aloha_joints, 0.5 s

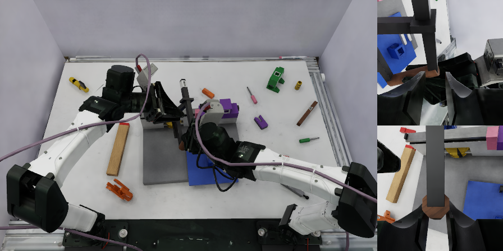R joints 59 77 54 -7 25 42, 252 11 194, 77 45 -46, 25 -87 -42, 22. L joints -23 82 70 -24 44 -46, 288 42 266, 29 -86 -42, -16 -48 87, 28. Camera -168 9 954, 52 0 -86, -1 -100 0
[-0.397, 1.431, 1.216, -0.411, 0.762, -0.806, 0.32, 1.034, 1.352, 0.941, -0.126, 0.436, 0.736, 0.25]

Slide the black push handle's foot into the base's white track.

[-0.250, 1.258, 1.134, -0.590, 0.675, -0.539, 0.32, 1.050, 1.309, 0.977, -0.256, 0.452, 0.773, 0.00]
